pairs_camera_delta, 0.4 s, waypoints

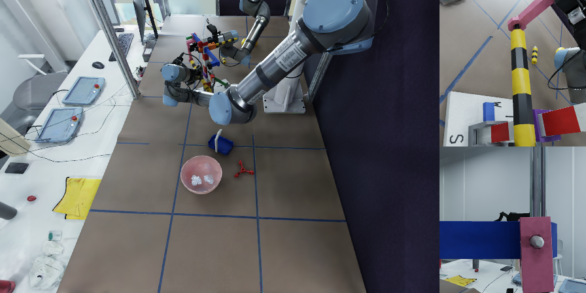R -180 -598 1329, -89 37 -26, -45 -73 51, 32. L -119 -413 1288, 37 -22 90, 65 -63 -43, 22. Camera 1016, -2 -58 -82

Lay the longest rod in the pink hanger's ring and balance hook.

R: position x=+12 y=-5 z=+4 rotation rx=+0.1 ry=+0.0 rz=+0.0 grip=+1 | L: position x=+1 y=-4 z=-5 rotation rx=-1.8 ry=+0.4 rz=-0.9 grip=-22
